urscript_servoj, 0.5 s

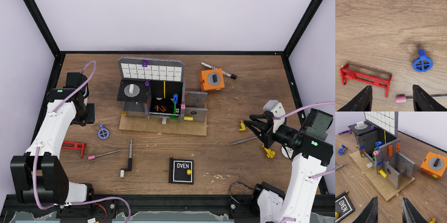R joints -29 47 50 -58 -63 -52, 214 -244 267, 65 66 -37, 71 -70 0, 23. L joints 0 80 65 -60 -9 -5, 285 335 149, 26 16 -95, 13 -98 -13, 42. Camera -178 25 979, 51 -1 -86, 0 -100 1
servoj([-0.5086, 0.8141, 0.8679, -1.0184, -1.0991, -0.9042]) # right
rq_move(194) # right
servoj([-0.0079, 1.3964, 1.1414, -1.0474, -0.1650, -0.0793]) # left
rq_move(146) # left

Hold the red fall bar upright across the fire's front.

rq_move(196) # right
servoj([0.4224, 1.8426, 1.4973, -1.3765, -0.0876, 0.3929]) # left
rq_move(145) # left
